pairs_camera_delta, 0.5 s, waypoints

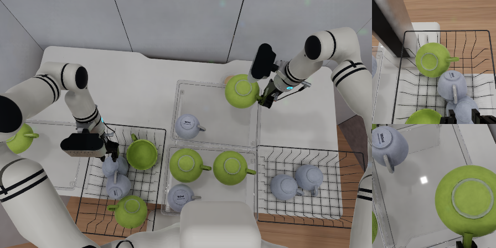R 238 -75 866, -12 25 96, 35 -89 28, 12. L -234 101 843, 6 61 79, -100 -1 9, 31. Camera 1032, 0 -29 -96

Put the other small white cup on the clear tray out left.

R: position x=+1 y=+8 z=+26 rotation rx=+0.1 ry=-0.3 rz=-1.0 grip=-12 | L: position x=-5 y=+1 z=+8 rotation rx=-2.4 ry=-3.1 rz=-1.0 grip=+1
